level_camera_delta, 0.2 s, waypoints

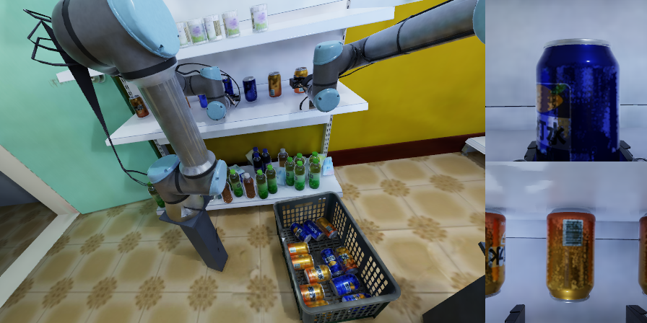R 236 261 895, 3 0 100, -100 0 3, 87. L -135 328 1000, 7 17 98, 100 0 -7, 67. Camera 367, -11 61 78, 98 18 0

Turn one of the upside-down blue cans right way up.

R500500500500500500501 L500506506497500500485
